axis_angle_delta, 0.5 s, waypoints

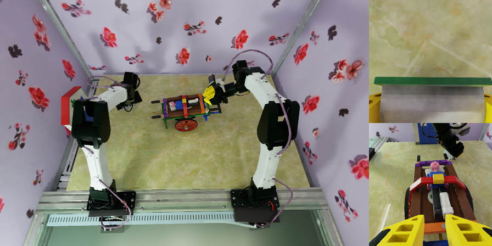R 405 -109 201, -2 90 -43, 100 3 0, 22. L 494 298 54, 42 33 -85, 51 -86 -8, 79. Camera -106 -5 847, 50 -1 -86, -1 -100 0

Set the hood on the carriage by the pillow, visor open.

right position: 0.0 0.0 0.0; gripper: 2.2
left position: -8.8 -1.5 3.4; rotation: -0.08 -0.11 -0.99 39.4; gripper: 3.8
